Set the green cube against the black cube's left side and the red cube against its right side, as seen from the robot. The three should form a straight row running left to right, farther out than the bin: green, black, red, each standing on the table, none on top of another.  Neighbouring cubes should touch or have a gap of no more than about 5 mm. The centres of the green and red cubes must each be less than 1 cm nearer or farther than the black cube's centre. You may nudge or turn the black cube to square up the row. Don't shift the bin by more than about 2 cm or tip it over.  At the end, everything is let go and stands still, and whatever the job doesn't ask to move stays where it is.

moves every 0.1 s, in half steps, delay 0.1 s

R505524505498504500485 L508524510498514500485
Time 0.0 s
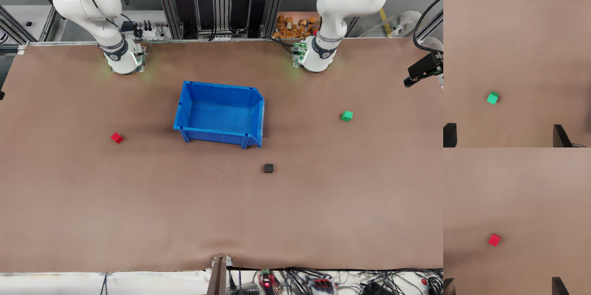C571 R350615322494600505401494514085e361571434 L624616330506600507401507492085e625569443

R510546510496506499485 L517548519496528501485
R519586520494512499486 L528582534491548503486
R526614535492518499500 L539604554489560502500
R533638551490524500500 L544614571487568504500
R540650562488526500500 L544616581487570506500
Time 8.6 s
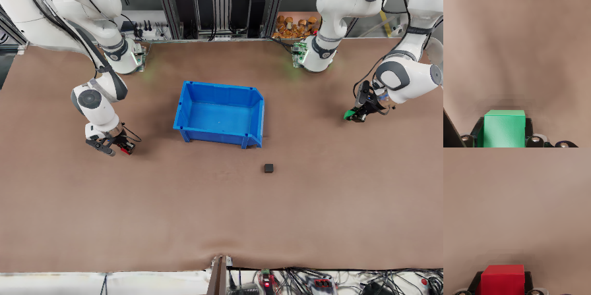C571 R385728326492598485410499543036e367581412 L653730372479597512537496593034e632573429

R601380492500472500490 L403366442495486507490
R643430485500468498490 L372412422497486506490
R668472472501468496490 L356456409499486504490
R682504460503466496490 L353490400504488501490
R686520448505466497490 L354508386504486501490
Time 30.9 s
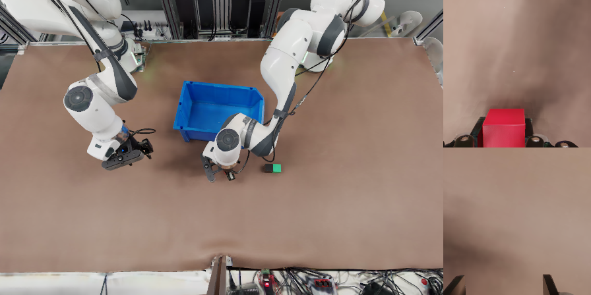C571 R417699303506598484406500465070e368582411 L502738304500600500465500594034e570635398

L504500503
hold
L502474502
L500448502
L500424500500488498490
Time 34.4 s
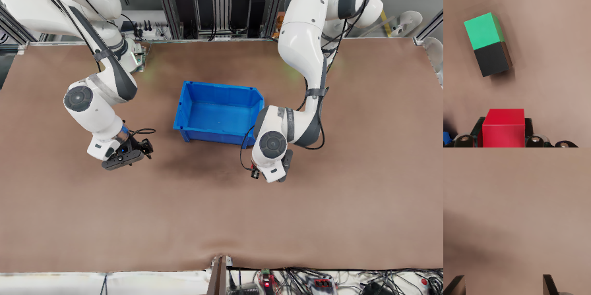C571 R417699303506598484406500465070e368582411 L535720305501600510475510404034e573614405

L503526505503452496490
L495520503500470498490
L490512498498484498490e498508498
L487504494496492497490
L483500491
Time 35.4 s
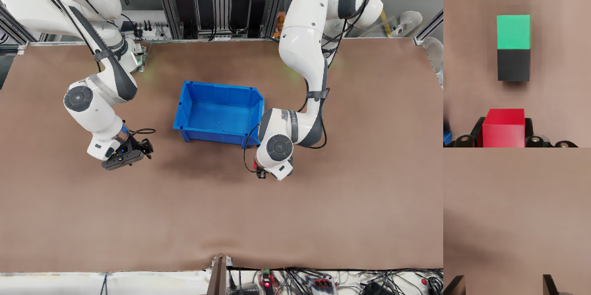C571 R417699303506598484406500465070e368582411 L536724307499599511497511401034e573614405

L501498492
L505502493
L507504497
L505506497
L504506499
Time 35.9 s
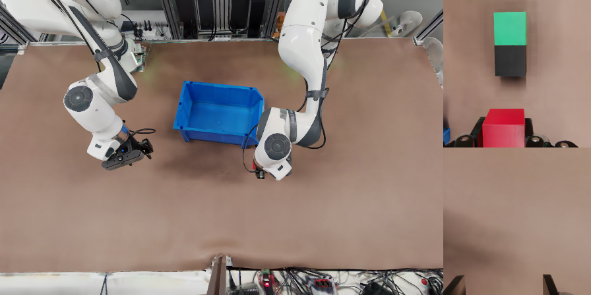C571 R417699303506598484406500465070e368582411 L535723306500600510496510401034e573614405

L502504498
hold
hold
hold
hold
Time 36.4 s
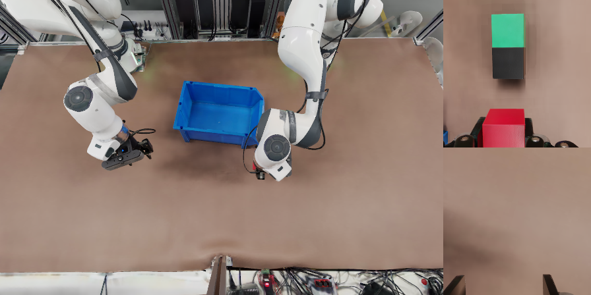C571 R417699303506598484406500465070e368582411 L536724306500599510496510401034e572615405

hold
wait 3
L506518501
L514536503
L520554502
L524564500
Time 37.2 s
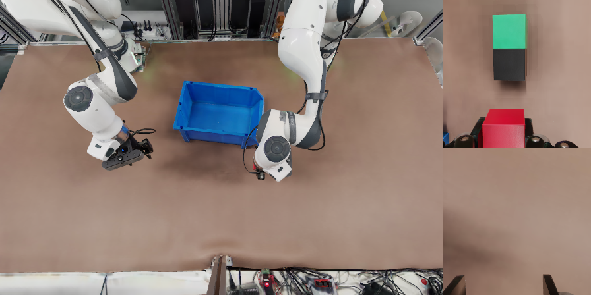C571 R417699303506598484406500465070e368582411 L536725306501599511497511401034e572616404

L527566497
L527562499
L518542499
L510522502497502506490
L502508502497502508490
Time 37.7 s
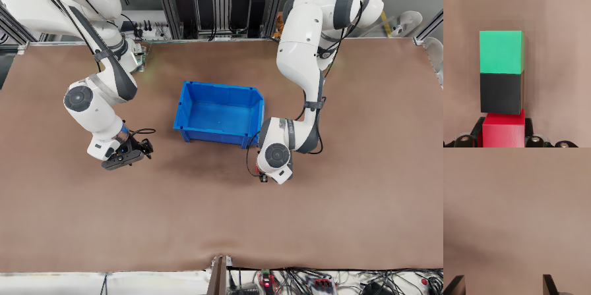C571 R417699303506598484406500465070e368582411 L542736306503599512498512401034e572620402

L497500504497504508490
L497500504497504508490
L497500506499502508490
L497500508499502506490
L496498509
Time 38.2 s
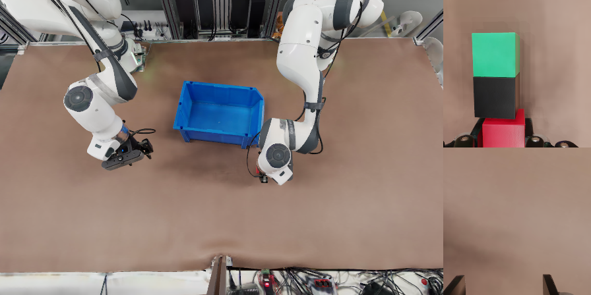C571 R417699303506598484406500465070e368582411 L542737305502599511497511401034e572620402

L497494508
L497494508
L499494504
L502496500
L504498499
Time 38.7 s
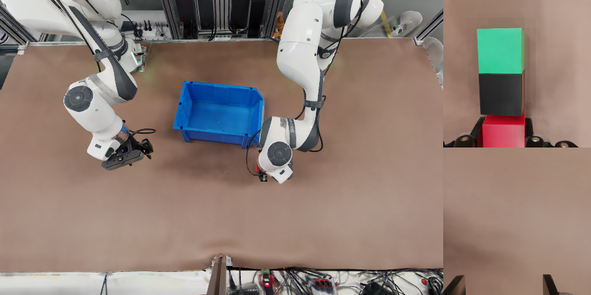C571 R417699303506598484406500465070e368582411 L541737306500599511496511401034e572619403

L505500497
L503500496
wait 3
L502504498
L506506499
L509508497
L511510498
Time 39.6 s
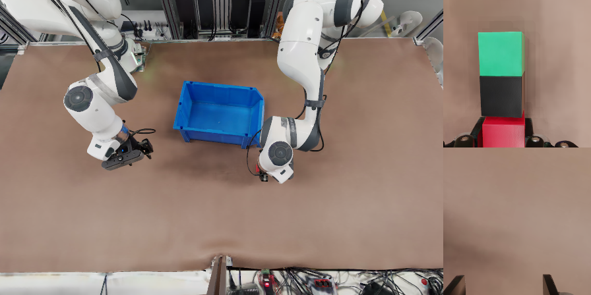C571 R417699303506598484406500465070e368582411 L542736306501599510496510401034e572618403

L509510497
L507508497
L503506496
L503506496
L503506496
L503506496
L501506496
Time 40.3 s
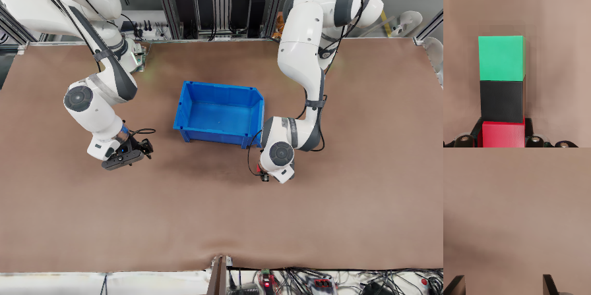C571 R417699303506598484406500465070e368582411 L543737306501599511496511401034e572618403

L501504496
L501504496
L501504496
L501504496
L500504498
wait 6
L498502498500500500526
L498502498500500500526
L498502498500500500526
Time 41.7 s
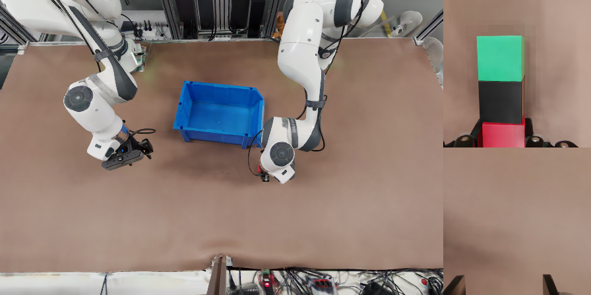C571 R417699303506598484406500465070e368582411 L543737306501599510496510401038e572619403

L498500498500500502519
L496498497500500502507
L496496499
L496494499
L496494499
L498496502
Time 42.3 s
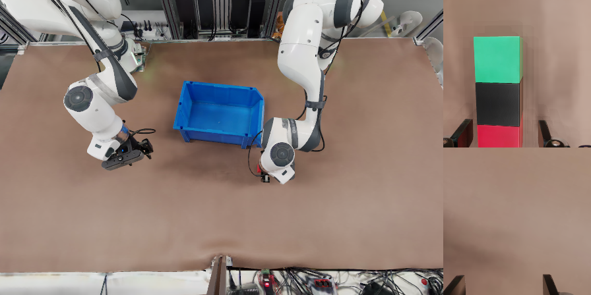C571 R417699303506598484406500465070e368582411 L543738306501599510496510401060e572619403

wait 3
L500476502
L500456502
L500420500
L504392503
L509374506
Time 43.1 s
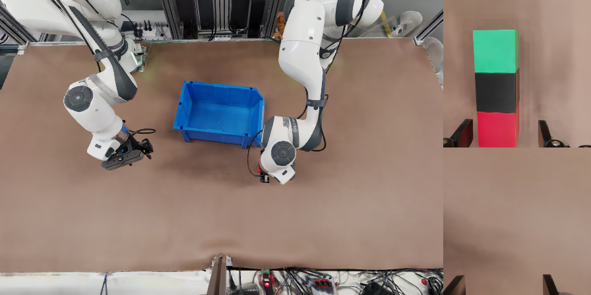C571 R417699303506598484406500465070e368582411 L541731304498600509496509401060e573616403

L513368508503500494500
L516386511501500492500
L518408511502500490500
L518444511502498488500
L518474511502498488500
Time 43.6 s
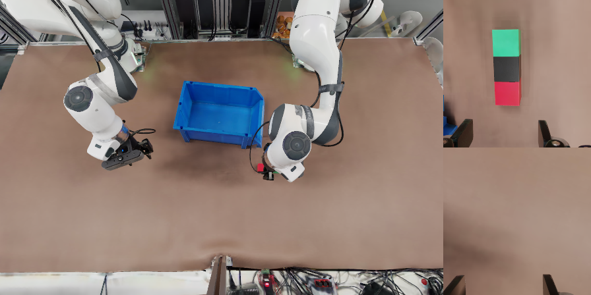C571 R417699303506598484406500465070e368582411 L540712303495599510495510401060e577608406

L518492511500498488500
L519498509501498486500
L519498509501498486500
L519498509500498488500
L513496506500498490500
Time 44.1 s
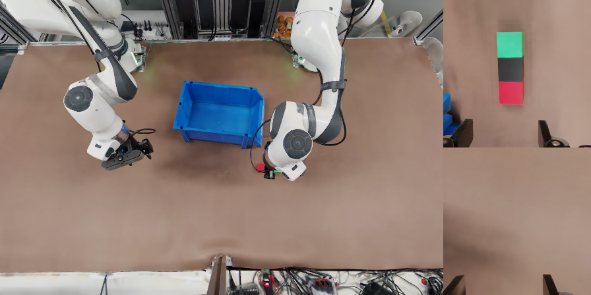C571 R417699303506598484406500465070e368582411 L541710304497599511495511401060e577607406

L509496504499498494500
L508498503
L506500501
L504502503
L504504503
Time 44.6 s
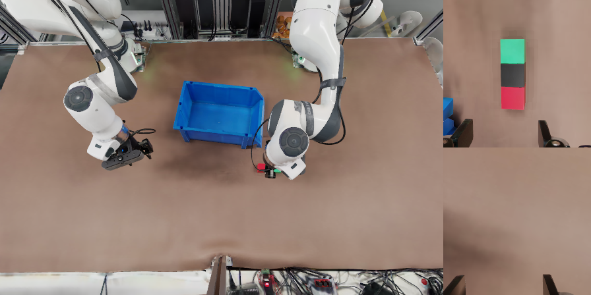C571 R417699303506598484406500465070e368582411 L543710305500599510496510401060e576607407

L502504502
hold
hold
hold
hold
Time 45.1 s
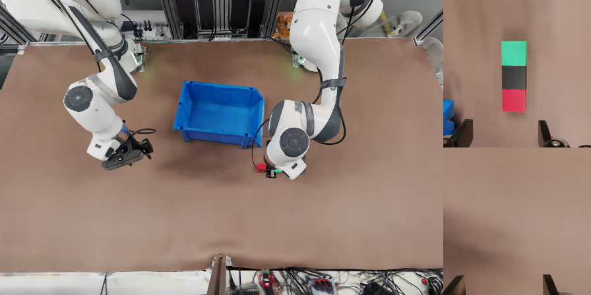C571 R417699303506598484406500465070e368582411 L543710305501599511496511401060e576607407

hold
hold
hold
hold
hold
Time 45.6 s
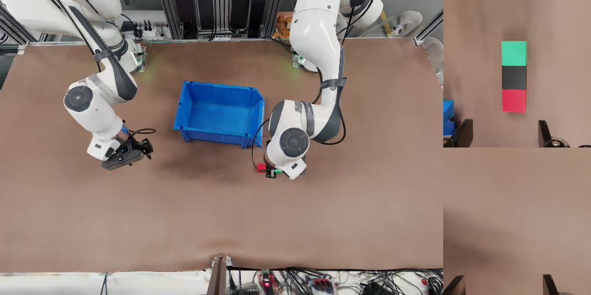C571 R417699303506598484406500465070e368582411 L543710305501599511496511401060e576607407

hold
hold
hold
hold
hold
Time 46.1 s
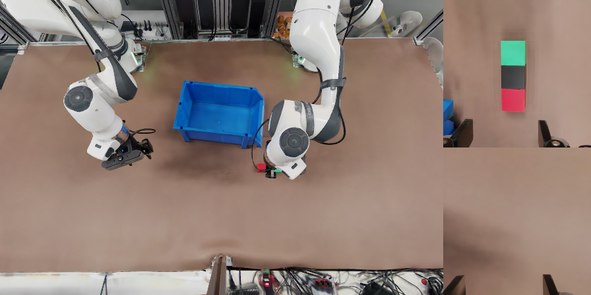C571 R417699303506598484406500465070e368582411 L543710305501599510496510401060e576607407

done
